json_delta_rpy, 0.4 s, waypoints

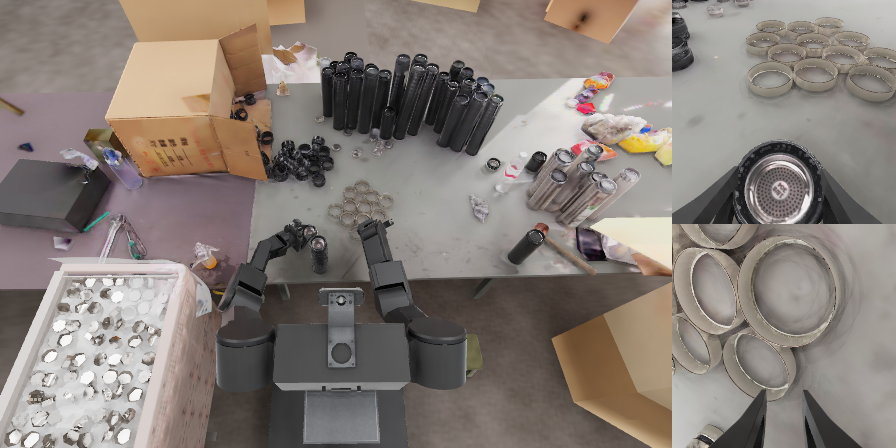R 562 -110 45, 37 21 -90, -78 -45 -43, 23. L 582 117 55, 62 -69 -37, -75 -66 -1, 51. Camera -153 15 1311, 52 -1 -85, -1 -100 0

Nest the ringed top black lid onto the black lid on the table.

{"left": {"position": {"x": 2.5, "y": -3.9, "z": -5.8}, "rotation": {"roll": 4.4, "pitch": 4.1, "yaw": 0.2}, "grip": 0.11}}
